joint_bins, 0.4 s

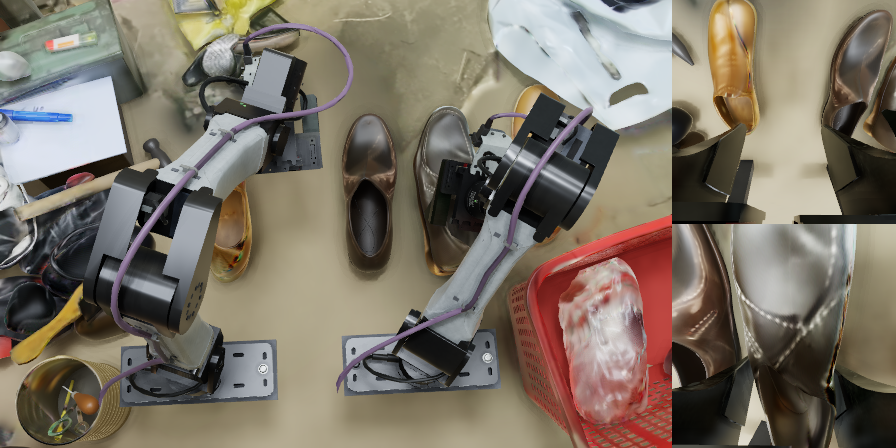R joints -34 126 36 11 -29 -22, 244 -231 49, 41 30 -86, -8 -93 -36, 68. L joints -21 98 51 -24 -7 -22, 296 40 194, 35 -1 -94, 3 -100 2, 87. Camera -80 -31 1245, 26 -1 -97, -5 -100 0

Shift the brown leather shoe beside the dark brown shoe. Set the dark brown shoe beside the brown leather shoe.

127 128 128 128 128 127 82 160 109 124 118 137 159 255
